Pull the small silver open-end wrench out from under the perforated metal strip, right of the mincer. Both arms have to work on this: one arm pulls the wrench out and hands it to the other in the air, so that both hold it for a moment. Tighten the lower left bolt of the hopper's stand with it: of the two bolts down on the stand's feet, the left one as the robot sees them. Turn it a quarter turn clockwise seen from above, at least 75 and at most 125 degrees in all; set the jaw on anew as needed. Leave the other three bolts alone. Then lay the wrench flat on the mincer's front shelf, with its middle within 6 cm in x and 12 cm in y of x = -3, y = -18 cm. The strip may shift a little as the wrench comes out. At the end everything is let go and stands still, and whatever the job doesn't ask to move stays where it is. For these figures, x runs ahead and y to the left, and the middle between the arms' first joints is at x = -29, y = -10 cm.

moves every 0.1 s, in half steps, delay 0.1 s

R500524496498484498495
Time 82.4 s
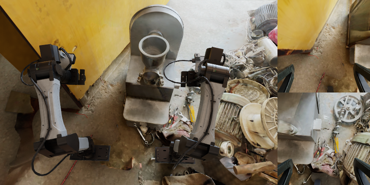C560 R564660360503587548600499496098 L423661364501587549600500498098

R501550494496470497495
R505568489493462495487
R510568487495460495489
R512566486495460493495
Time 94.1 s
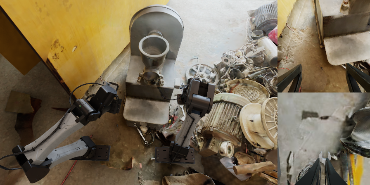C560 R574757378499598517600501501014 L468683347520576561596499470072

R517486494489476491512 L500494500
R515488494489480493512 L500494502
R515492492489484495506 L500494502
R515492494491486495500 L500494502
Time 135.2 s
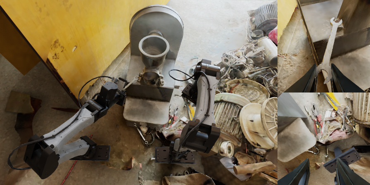C560 R564687345497600500576502435044 L478693366535559572589502455024

L493518491493500507490
L495520495493500507490
L498526496491500507490
L499522494493500507490
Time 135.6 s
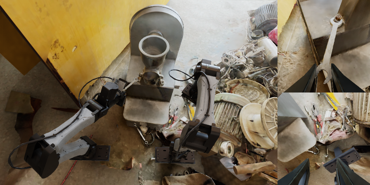C560 R564687345497600500576502435044 L478695366534562571589502455024

L501518494495502505490
L505514495497502504490
L512510497498504502490
L514510500
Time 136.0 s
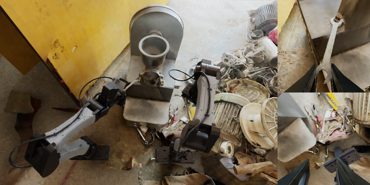C560 R564687345497600500576502435044 L479695366534562571589503455024

L517512506500504502490
L515512504
L512510502
L512510502500504502490
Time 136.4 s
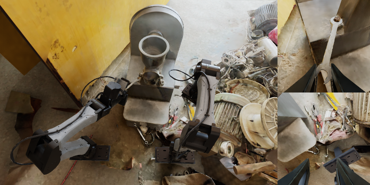C560 R564687345497600500576502435044 L481696368534560572589503455024

L515510504
L506506501500502502490
L500500502500502500490
hold
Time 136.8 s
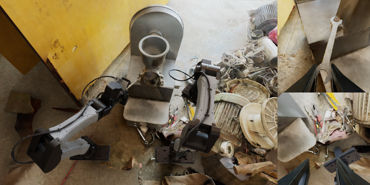C560 R564687345497600500576502435044 L482696369535560572589503455024

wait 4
L504500500
L504500500
L506500499
L506500499
L504500500
L504500500
L506500499
L506500499
L517502494500520498490
L531506488500536496490
L524496499499552494490
L517484510501564494490
L514480518503572492490
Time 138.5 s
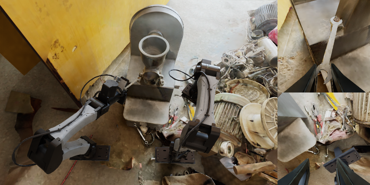C560 R564687345497600500576502435044 L480696371544560567583502444024

L513478523507576491490
L511476525511578493490
L508474529513576492490
L508472531517574494490
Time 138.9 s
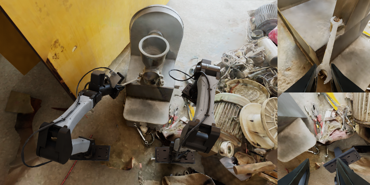C560 R564687345497600500576502435044 L476697378564559550562499422024

L508472533520572496490
L508474533520566496490
L508474529520558496490
L509476523518546496490
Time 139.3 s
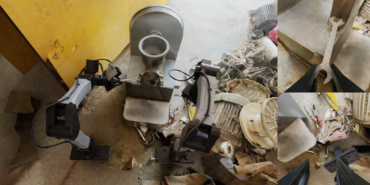C560 R564687345497600500576502435044 L474697385575559529537499407024

L506478517516536496490
L506480513512528497490
L505482511508522497490
L503484510504516498490
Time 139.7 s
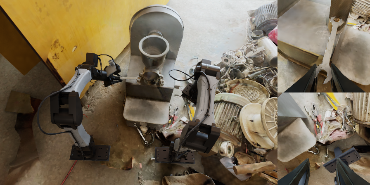C560 R564687345497600500576502435044 L474697389578559520525500403024

L501486510500510498490
L503494506500506500490
L504500501498504502490
hold
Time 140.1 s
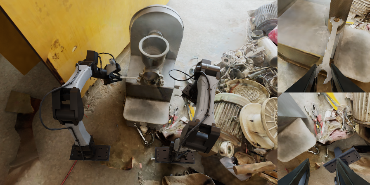C560 R564687345497600500576502435044 L474697390579559517521500402024

hold
hold
hold
hold
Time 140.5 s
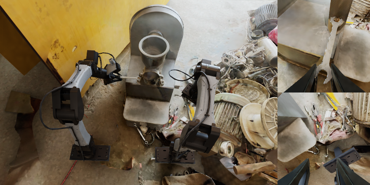C560 R564687345497600500576502435044 L474697390579559516521500402024

hold
hold
hold
L484490504502498502490
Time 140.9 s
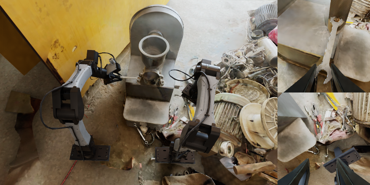C560 R564687345497600500576502435044 L474697390579559516520500402024

L467480510
L461476511502496502490
L453474510502492502490
L446476489500482502490
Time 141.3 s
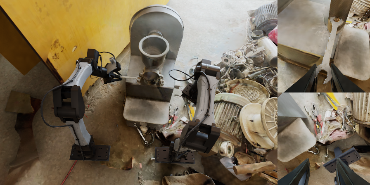C560 R564687345497600500576502435044 L474696390578561513519497402024

L440478471498474502490
L434482442496464502490
L432484420497458504490
L448488422497462504490
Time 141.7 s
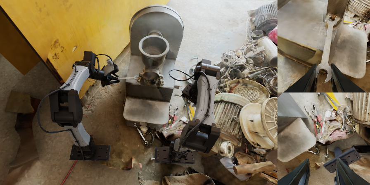C560 R564687345497600500576502435044 L467695383575563522531496405024

L476496420494466501490
L482508418492464501490
L483512409492460501490
L488506437494470499490
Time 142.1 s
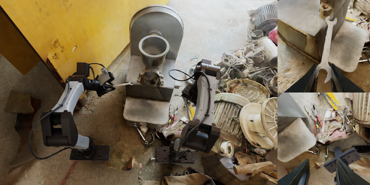C560 R564687345497600500576502435044 L464696370569565533545497411023

L504524451494472501490
L523548457496474502490
L530558448493476505490
L532558462491478505490
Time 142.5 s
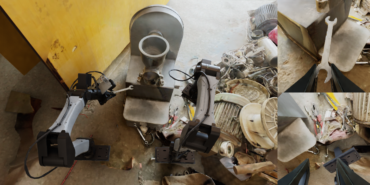C560 R564687345497600500576502435044 L468700362564566540553500415023

L536564479493480505490
L540576485491482505490
L526564485488482503490
L531564486491482505490
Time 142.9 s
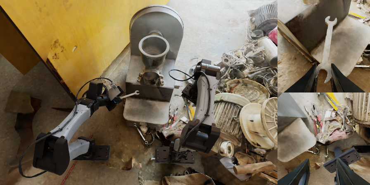C560 R564687345497600500576502435044 L476709360561568542556501417023

L541562487495484505490
L548568482495486505490
L544574478493486505490
L544572478495488505490
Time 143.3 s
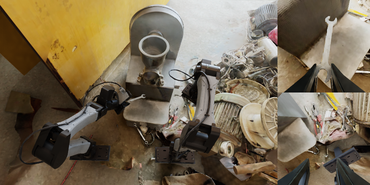C560 R564687345497600500576502435044 L486717359559568543556503418023

L546570478495490505490
L526552483494490503490
L524552481494492503490
L528548480496496500490
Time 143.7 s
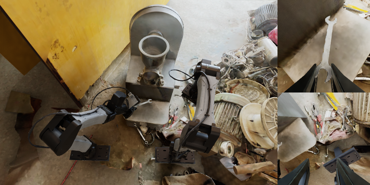C560 R564687345497600500576502435044 L495725357558569543556504417023

L527552474494498501490
L513552476494498501490
L504546481496498499490
L500542482496500499490
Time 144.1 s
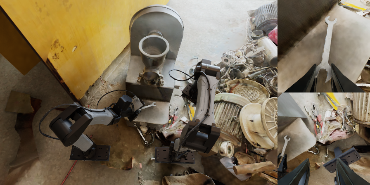C560 R564687345497600500576502435044 L501731354560569540554503416024

L494532483
L492526483
L492522487
L492524485
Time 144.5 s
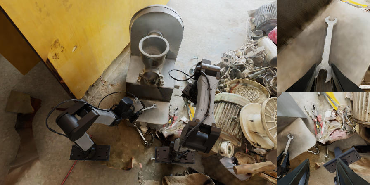C560 R564687345497600500576502435044 L502736354560569540553503415024

L490524485
L490522485
L493514489
L493508491496498499490
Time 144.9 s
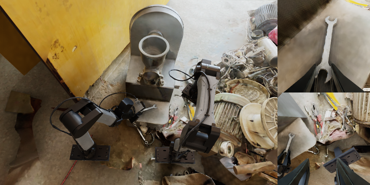C560 R564687345497600500576502435044 L503737354561569540553503415024

L493508489
L493508489
L493508489
L493508489
L493508489
L491508489
L493508489
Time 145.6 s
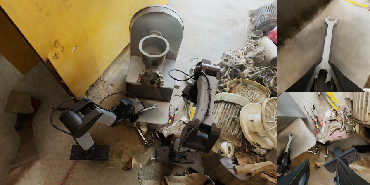C560 R564687345497600500576502435044 L502737354561568540554502416024

L493508491
L493508491
L493508491
L493508491
L493508491
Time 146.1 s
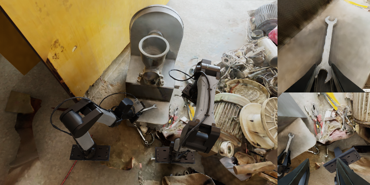C560 R564687345497600500576502435044 L502737354561568541554502416024

L493508491
L493508491
L495508493
L495508493
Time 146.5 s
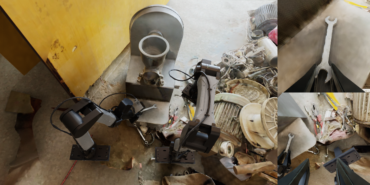C560 R564687345497600500576502435044 L502737354561568541554501416024

L495508493
L495508493
L495508493
L495508493
L495506493
L495506493
L495506493
L495506495
L495506495
L495506495498502502522
L495506495498502502522
L495506495498502502518
L496506497
L496506497
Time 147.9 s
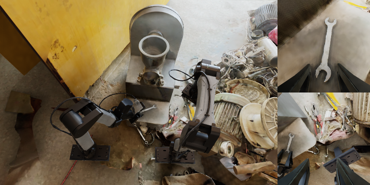C560 R564687345497600500576502435044 L502737354562567540554501416044

L496506497
L485474492500500500500
L472442489502500498500
L464414482503500496500
L472392489511502491500
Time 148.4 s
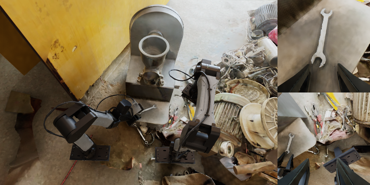C560 R564687345497600500576502435044 L497736347558574534553498415044

L483376506518500486500
L488378514520500485500
L495400521519500488500
L503410528518498486500
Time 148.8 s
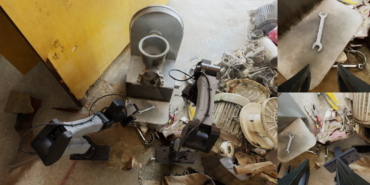C560 R564687345497600500576502435044 L491725343559573534553497415044

L510418533518498486500
L510424533519498488500
L512434533519498490500
L514444533517498490500
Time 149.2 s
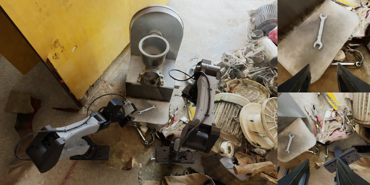C560 R564687345497600500576502435044 L490723342560572535553498415044

L512452531515498492500
L512458529515498492500
L512460529515498492500
L512460529513498492500
L512460529513498492500
L512460529513498492500
L512460529513498492500
L512460529513498492500
L512462529513498492500
L511466523511498495500
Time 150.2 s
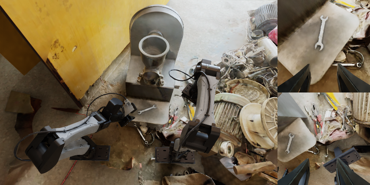C560 R564687345497600500576502435044 L490721344561570537553499415044

L506478513508498497500
L503484510506498497500
L503484510506498497500
L503484510506498497500
L503484510506498497500
L503484510506498497500
L501486510
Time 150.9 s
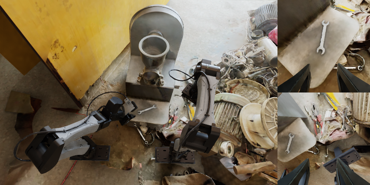C560 R564687345497600500576502435044 L491720345561569538553500415044

L501488508
L501492506
L499494504
L499494504
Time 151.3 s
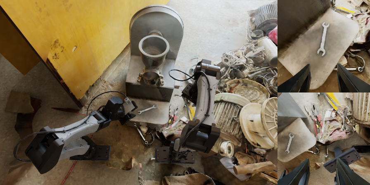C560 R564687345497600500576502435044 L491719345562568539553500415044

L499494504
L499496504
L499496504
L499496504
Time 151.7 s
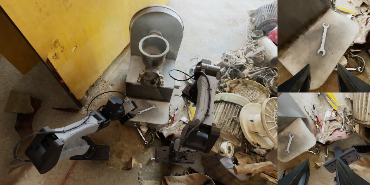C560 R564687345497600500576502435044 L491718345562568539553500415044

L499496504
L499496504
L500496504
L499496504
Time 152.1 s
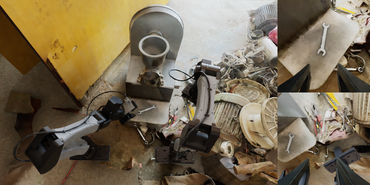C560 R564687345497600500576502435044 L491718345562568539553500415044

L500496502
hold
hold
hold
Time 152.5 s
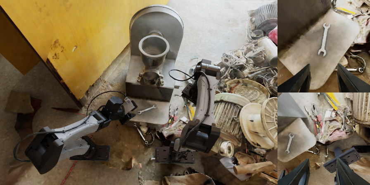C560 R564687345497600500576502435044 L491718345562568540553501415044

done
